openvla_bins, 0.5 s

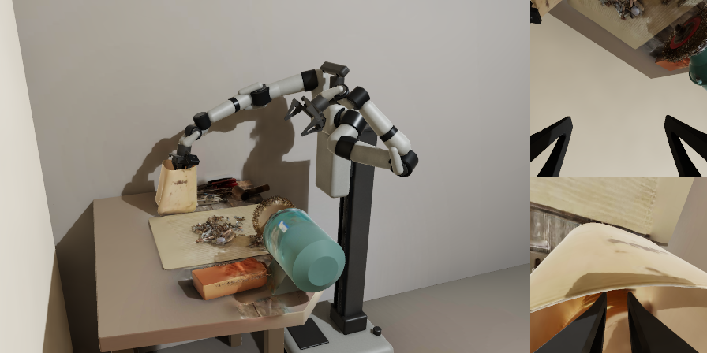R -350 0 1919, -18 97 17, -80 -4 -59, 20. L 104 -177 1611, -75 66 -3, 59 64 -49, 89. Camera 806, 0 -94 -34

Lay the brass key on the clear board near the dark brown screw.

140 73 116 130 126 127 61 128 128 128 128 128 128 253
